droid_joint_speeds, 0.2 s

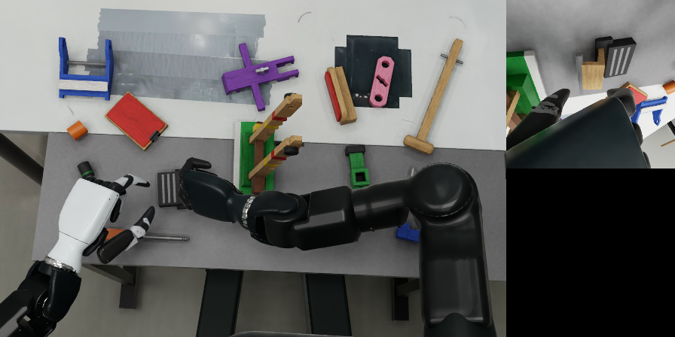R joints -77 -15 99 -5 -69 14 21, 396 129 64, 47 28 -84, -11 96 25, 44, tips -10 62 197, -4 121 196, -15 81 136, -37 91 130, -58 103 126. L joints -1 56 -29 -29 12 12 19, 356 205 120, 33 -89 -32, 88 17 43, 32, tips 17 56 192, 26 140 188, 33 95 136, 54 101 128, 77 112 122. Camera 129 26 1140, 26 1 -96, 3 -100 0

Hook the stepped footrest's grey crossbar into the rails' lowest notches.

[0.07, 0.02, -0.04, 0.06, -0.05, -0.06, 0.00, 0.46, 0.000, 0.000, 0.000, 0.000, 0.000, 0.000, 0.000, 0.000, 0.000, 0.000, 0.000, 0.000, 0.000, 0.000, 0.000, 0.00, 0.00, 0.00, 0.00, 0.00, 0.00, 0.00, 0.62, 0.000, 0.000, 0.000, 0.000, 0.000, 0.000, 0.000, 0.000, 0.000, 0.000, 0.000, 0.000, 0.000, 0.000, 0.000]
